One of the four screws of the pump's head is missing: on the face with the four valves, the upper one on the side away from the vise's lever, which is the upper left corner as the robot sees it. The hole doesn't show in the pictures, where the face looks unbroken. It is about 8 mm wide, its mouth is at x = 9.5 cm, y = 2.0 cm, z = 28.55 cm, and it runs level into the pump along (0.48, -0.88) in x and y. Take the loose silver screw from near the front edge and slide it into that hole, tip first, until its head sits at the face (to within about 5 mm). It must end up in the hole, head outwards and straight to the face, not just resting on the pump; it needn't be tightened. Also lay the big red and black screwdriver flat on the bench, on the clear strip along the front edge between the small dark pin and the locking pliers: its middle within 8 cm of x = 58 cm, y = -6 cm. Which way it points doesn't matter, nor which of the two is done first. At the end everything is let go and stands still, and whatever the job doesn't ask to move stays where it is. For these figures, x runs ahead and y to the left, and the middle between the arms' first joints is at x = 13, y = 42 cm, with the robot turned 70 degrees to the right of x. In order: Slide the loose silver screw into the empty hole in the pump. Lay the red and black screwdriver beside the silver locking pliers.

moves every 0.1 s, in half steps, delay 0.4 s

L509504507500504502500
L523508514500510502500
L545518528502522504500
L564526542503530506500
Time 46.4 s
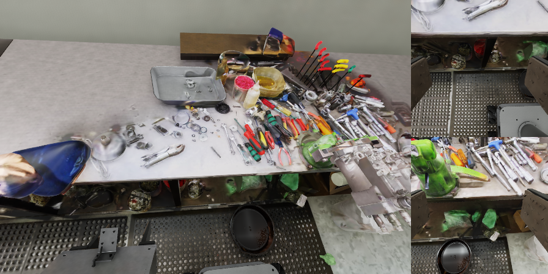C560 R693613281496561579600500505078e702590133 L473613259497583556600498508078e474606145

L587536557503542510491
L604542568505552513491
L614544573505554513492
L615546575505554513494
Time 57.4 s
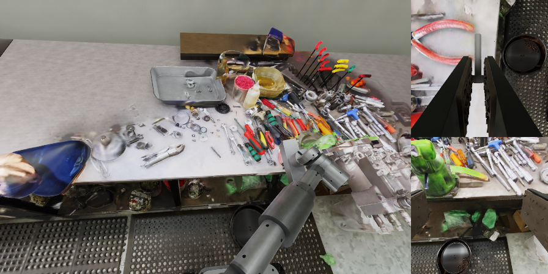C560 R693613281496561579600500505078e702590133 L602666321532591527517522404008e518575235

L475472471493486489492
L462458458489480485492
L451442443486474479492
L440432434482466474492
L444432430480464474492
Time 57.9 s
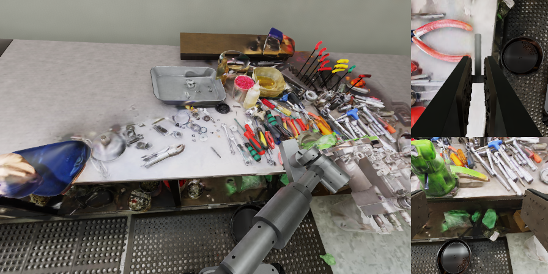C560 R693613281496561579600500505078e702590133 L600662317535590526524518405008e509580233

L455432429478464474492
L473430429479462472492
L488434433479462472492
L511436431479462470492
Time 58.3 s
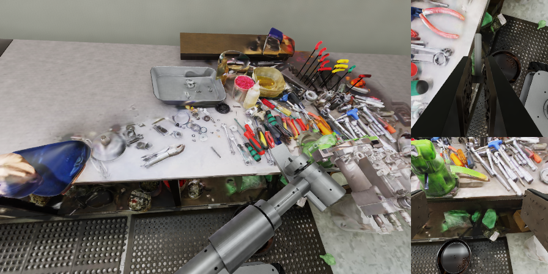C560 R693613281496561579600500505078e702590133 L590649306543587525544503410008e492590225

L522438436479460470492
L530438435479460470492
L536438435479460470492
L538438435479460470492
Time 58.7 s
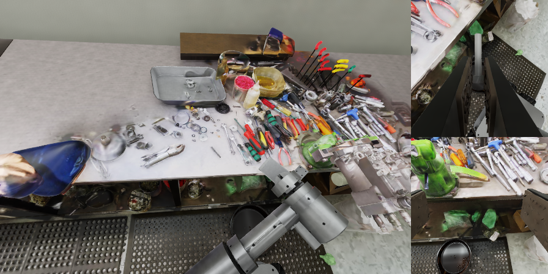C560 R693613281496561579600500505078e702590133 L586632290555579526569475432008e485601209

L536440435477460470492
L538436435477460470492e531510427
L538436435479460470492e520506434
L538440435481462470492
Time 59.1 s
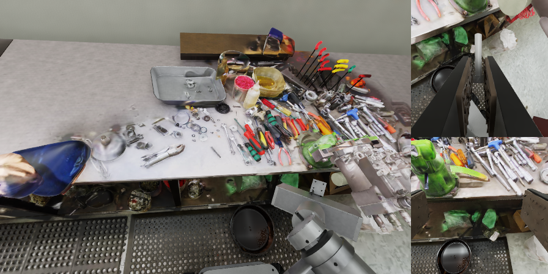C560 R693613281496561579600500505078e702590133 L593618277563570533577449461009e492607192

L534444437479462470492
L541462452484470478492e523496450
Re500500500 L526488478493486491492e483502510
L526494484499490494492
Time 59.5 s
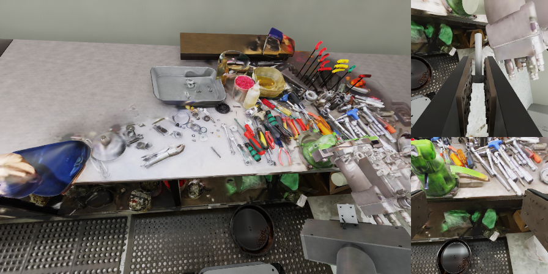C560 R693613281496561579600500505078e702590133 L601606265567562541571430491008e499609178

L543502488501486494492
L555512489502488496492e504498518
L559520496504490500492e496500542
Re500500500 L536512499e496500540
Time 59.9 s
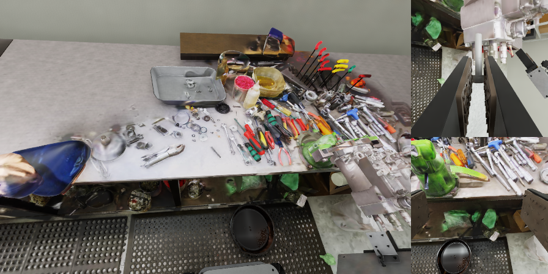C560 R693613281496561579600500505078e702590133 L608598257566556549559420511008e504609169

L534516501504496500492
L536512505
L523512508502498502492e493498550
L509504515e479498568
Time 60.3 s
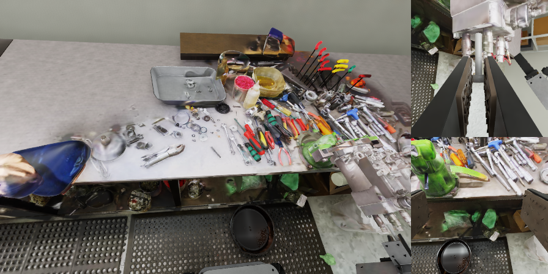C560 R693613281496561579600500505078e702590133 L618601255564555554557419515008e505608171

L502496520
L498498518
L496500516e480496546
L499500510e480496542
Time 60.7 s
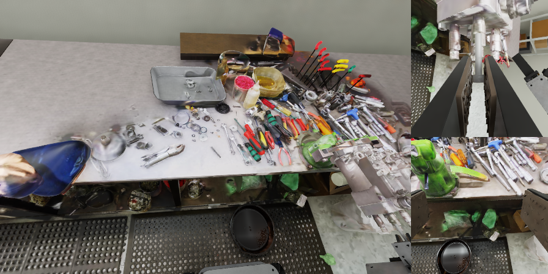C560 R693613281496561579600500505078e702590133 L624603256563554557557419514008e506608177

L500498504
hold
hold
L504500502
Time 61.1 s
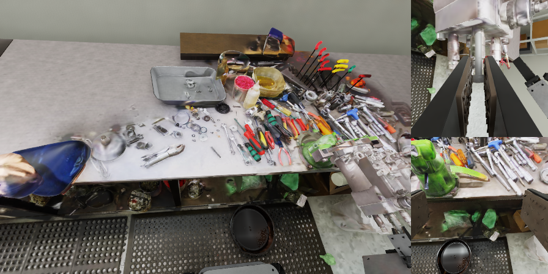C560 R693613281496561579600500505078e702590133 L624603260562554557557419514009e503607185

L505502507
L504502504e492496523
Le490496521
hold
hold
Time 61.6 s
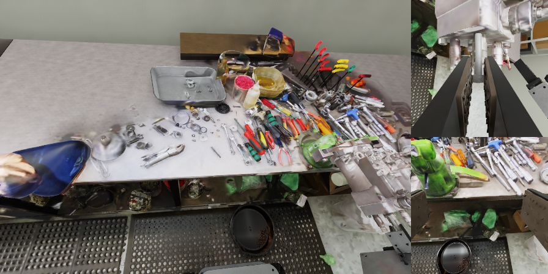C560 R693613281496561579600500505078e702590133 L624604260562554557557419514009e502607188

hold
L498498502
L493498505
L496500504e486496519
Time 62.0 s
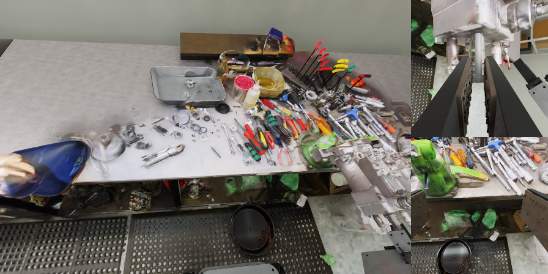C560 R693613281496561579600500505078e702590133 L624604260562554557557419514009e501606190

Le488496519
hold
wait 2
L500500502
L497500506
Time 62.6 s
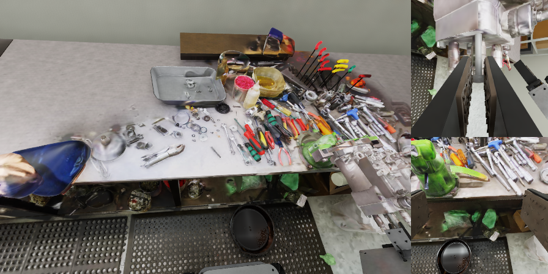C560 R693613281496561579600500505078e702590133 L624604261562554557557419514009e500606192

L497500506
L499500506e485492533
L500500504e487492531
L500498504
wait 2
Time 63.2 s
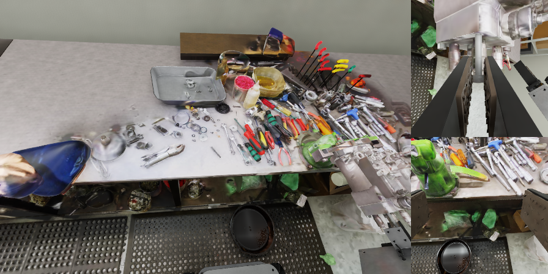C560 R693613281496561579600500505078e702590133 L623604262562554557557419514009e500606193

L497500508
L497500514
L496500516
L496500516e487492527
L497500510e488492523
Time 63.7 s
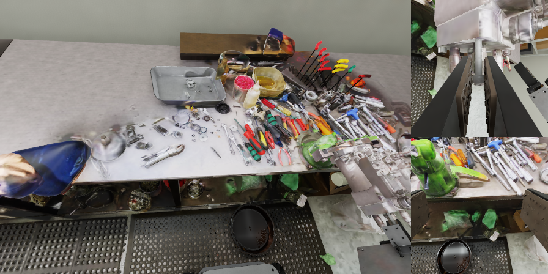C560 R693613281496561579600500505078e702590133 L623604263562554557557419514009e498605197

hold
hold
hold
L500500500500500500514
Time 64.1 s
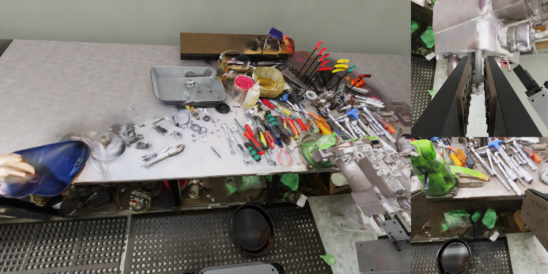C560 R693613281496561579600500505078e702590133 L622604266562554557557419514009e497604200

L500500500500500500510
hold
hold
hold
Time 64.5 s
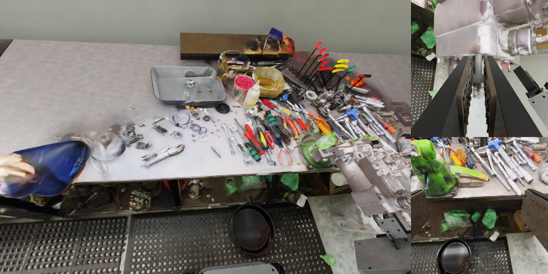C560 R693613281496561579600500505078e702590133 L622604266562554557557419514016e497604201

hold
hold
L500500500500500500509
L500500500500500500509
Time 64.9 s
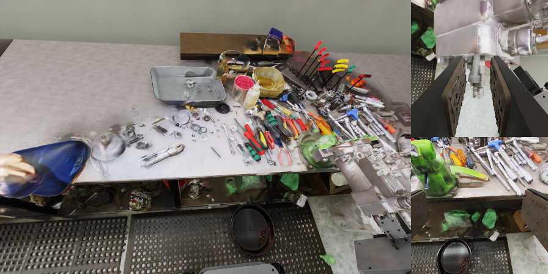C560 R693613281496561579600500505078e702590133 L622604266562554557557419514019e497604201

hold
hold
hold
hold
L500500496496504498500
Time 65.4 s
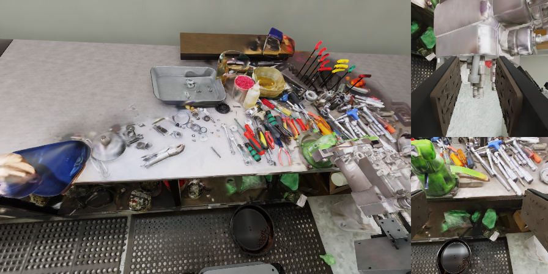C560 R693613281496561579600500505078e702590133 L622604266562554557557419514027e496604201

L503500492494510497500
L502502484486522497500
L504502476478530496500
L504502474474532496500
L505500472476532494500
L502498484484522494500
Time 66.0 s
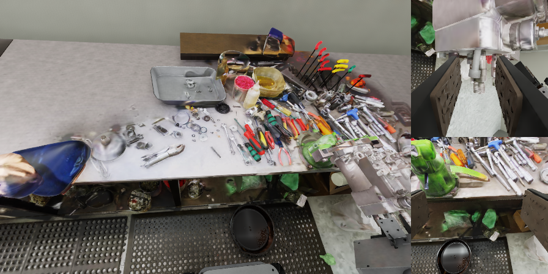C560 R693613281496561579600500505078e702590133 L623604263568556547557419514027e494603204

L499500494490514497500
L500502498494506499481
L500502504498500500481
L502502504500500500486
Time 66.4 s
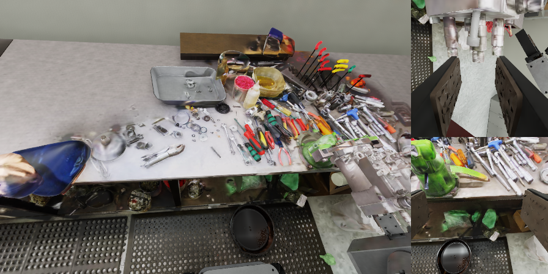C560 R693613281496561579600500505078e702590133 L624604258577558524557419514027e489600211

L501504506500500500491
hold
hold
hold
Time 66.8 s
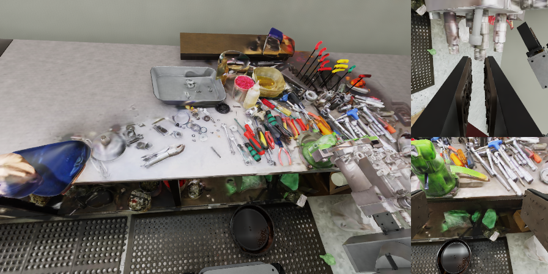C560 R693613281496561579600500505078e702590133 L624604258579559519557419514004e487598214

hold
L499500506
L499500512
L497500514
L497498514
L496498516
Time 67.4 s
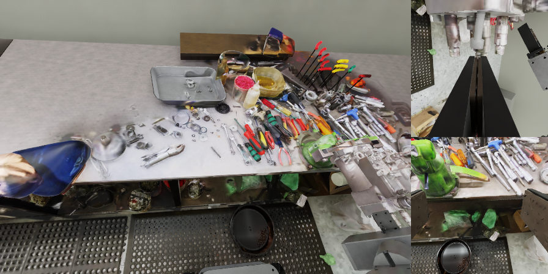C560 R693613281496561579600500505078e702590133 L624605259579559519557419514000e487598214

L498498516
L499498514
L497498512
L497500512
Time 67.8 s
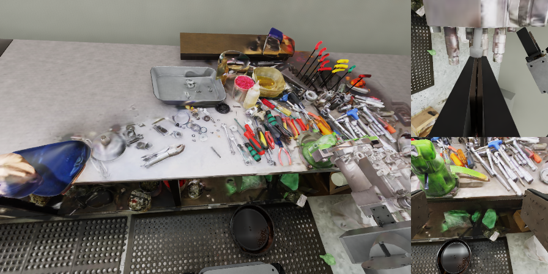C560 R693613281496561579600500505078e702590133 L624604262579558519557419514000e487597216

L497500512
L497500506
hold
hold
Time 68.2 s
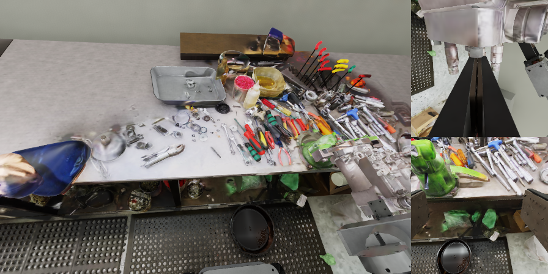C560 R693613281496561579600500505078e702590133 L623604265579558519557419514000e487596217

hold
L499498492
L498496480
L476480478
L454466480
L422478501502492504500
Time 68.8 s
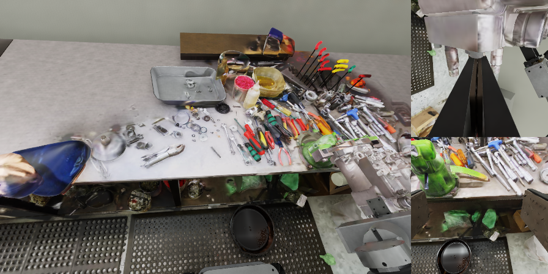C560 R693613281496561579600500505078e702590133 L623604265579558518557419514000e486596217

L396496520503484510500
L386516537505480513500
L383528549507478515500e448514453
L398538561505478515514e466514457
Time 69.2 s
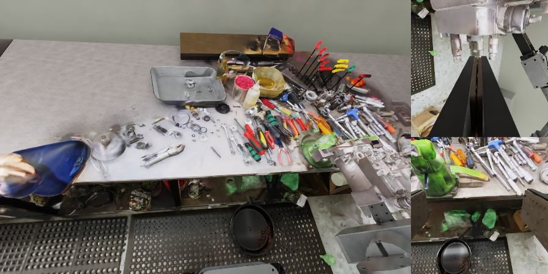C560 R693613281496561579600500505078e702590133 L613598262578559521557419514000e480597214

L413550572505476513507
L436562584505478513500
L453570596505478515500
L460574603505478515512
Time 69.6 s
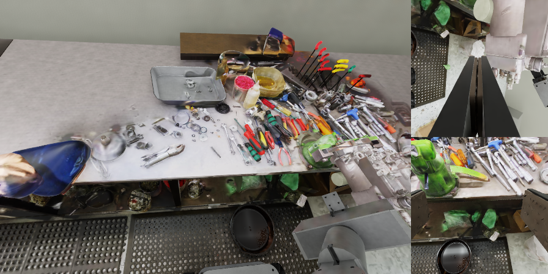C560 R693613281496561579600500505078e702590133 L590603272567565535562425521008e470598209

L464574605505478513513
L464574605505478513511e535504507
L464572605505480513507e543504512
L466572603505480513508
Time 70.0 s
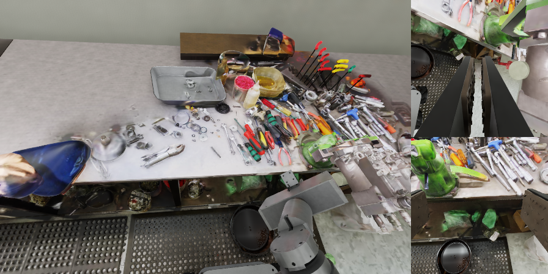C560 R693613281496561579600500505078e702590133 L578616290554570547566430528009e468599207

L468572605507478513507
L473566598507480513508
L475566590503484510507
L487558575503490506500
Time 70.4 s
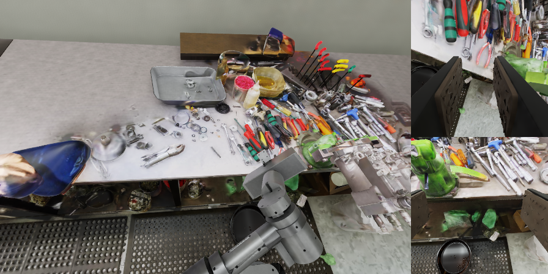C560 R693613281496561579600500505078e702590133 L568635316536573558567436537028e476598211

L500550562502494504500
L507548555
L511546551
L509534537e536486518
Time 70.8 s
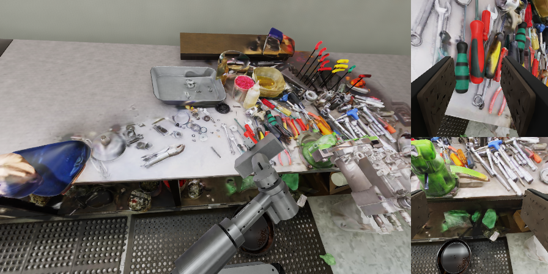C560 R693613281496561579600500505078e702590133 L562649336523573565567440544036e484595219

L504520520e527492509
L505510509
L504500502
hold
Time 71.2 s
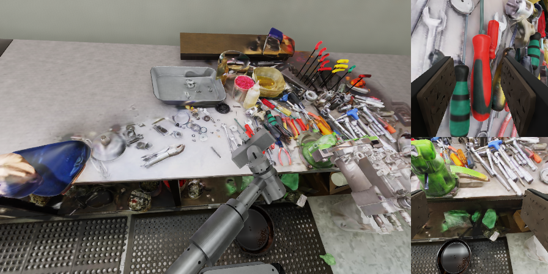C560 R693613281496561579600500505078e702590133 L563659346521573565567440545036e491591224

hold
L503504510
L504510518
L507512531500502502500
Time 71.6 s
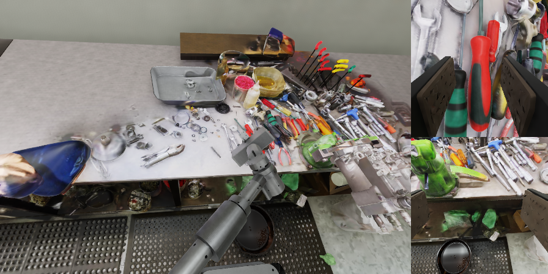C560 R693613281496561579600500505078e702590133 L564660348522573565566440545037e494590226

L510516541
L511514533
L512512521
L513514515
L511518511
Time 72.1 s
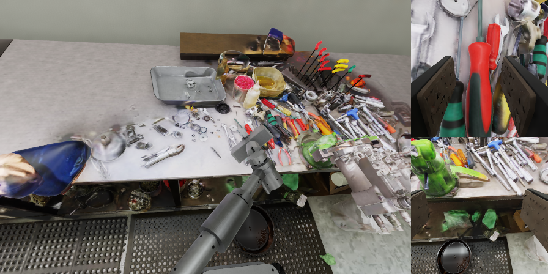C560 R693613281496561579600500505078e702590133 L565664354521573565567441544037e500586230

L509516507
L508512505
L508510505
L508506505
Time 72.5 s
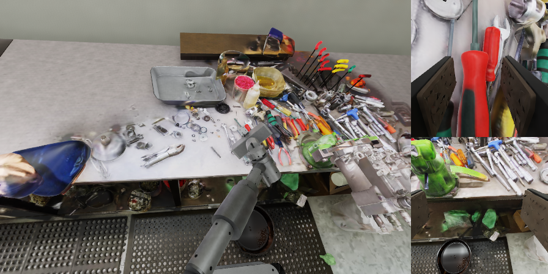C560 R693613281496561579600500505078e702590133 L566667357522573565567441544037e507581233

L506504501500500502493
L504502498500500502493
L504504498500500500489
L502504498500500498491
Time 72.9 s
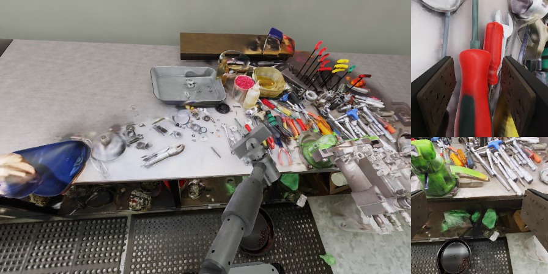C560 R693613281496561579600500505078e702590133 L568670359522573565567441544037e513578235

L502502498500500500482
L500502500498500500482
L502498500500500500482
hold
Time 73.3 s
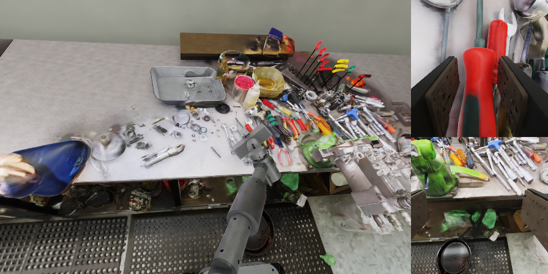C560 R693613281496561579600500505078e702590133 L568671359521573565568441544030e516576235

hold
L500492500
L502482498
L498472496
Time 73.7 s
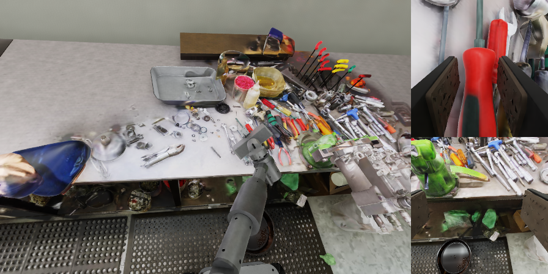C560 R693613281496561579600500505078e702590133 L569671358521573565568441544030e516576235

L497464494
L493454491
L489448489
L489464491
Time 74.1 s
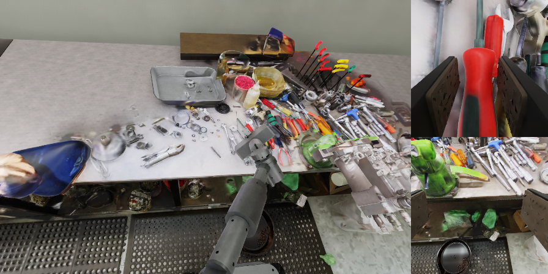C560 R693613281496561579600500505078e702590133 L570667357522573564568441544030e511579234

L494478495
L496492498
L498498498
hold
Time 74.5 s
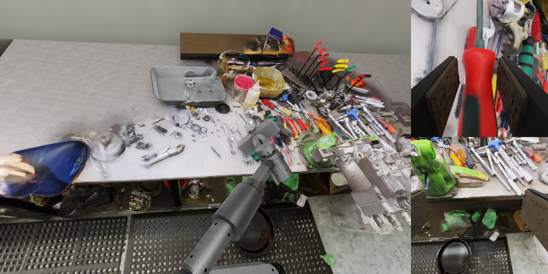C560 R693613281496561579600500505078e702590133 L569658356522573564568441544030e503582233

hold
hold
L493500493500496500490
L483500488498490500490
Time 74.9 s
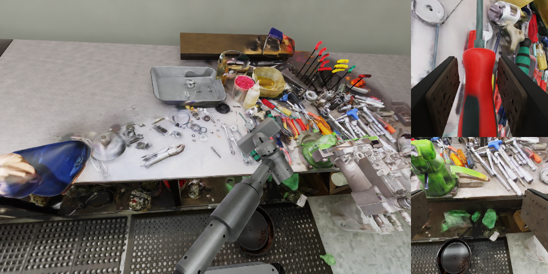C560 R693613281496561579600500505078e702590133 L568656356521573564568442544030e501584232

L458504476498480500490
L441504466498470502490
L420506450496460502490
L399510440494452503490
L390506435496446504490
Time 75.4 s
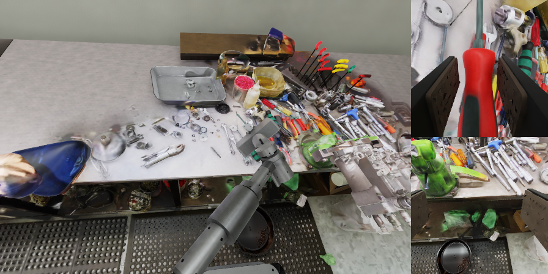C560 R693613281496561579600500505078e702590133 L566656354518574565565441548030e499585231

L384510431496444504490
L386510429494444503490
L386508429494442503490
L394506434494446503490
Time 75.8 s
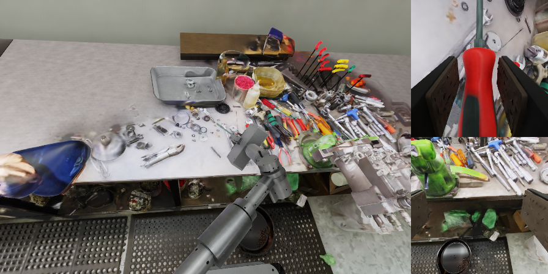C560 R693613281496561579600500505078e702590133 L547657343495576565546444569030e494592223

L398506436494450503490
L426514453498464502490e504514478
L455522472500476500490e510510483
L477540484498488500490
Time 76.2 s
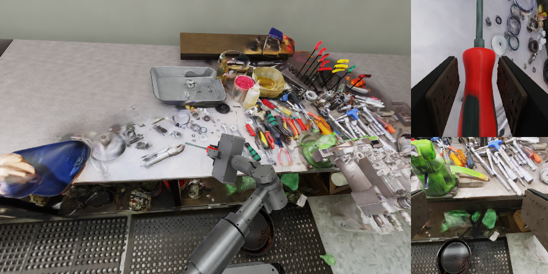C560 R693613281496561579600500505078e702590133 L521658328467578553514449585030e491597216

L493550493
L498540498
L500526500
L500518500
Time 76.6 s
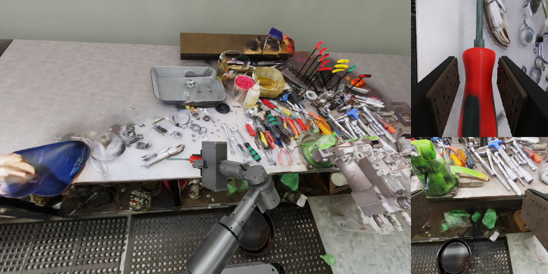C560 R693613281496561579600500505078e702590133 L507663320454579541492450587030e492599212

L500514500
L500506500e513502495
Le511502495
hold
